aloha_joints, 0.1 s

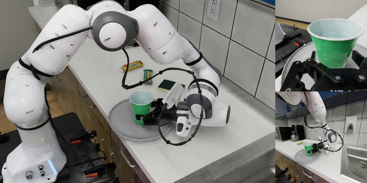R joints -12 42 -10 -105 36 75 13, 398 7 54, -58 77 -28, 80 60 -3, 88. Camera -30 -799 818, 37 72 -59, 89 -46 -1
[-0.203, 0.729, -0.178, -1.824, 0.624, 1.301, 0.227, 1.00]

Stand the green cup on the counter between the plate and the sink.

[-0.198, 0.697, -0.178, -1.871, 0.622, 1.338, 0.197, 1.00]
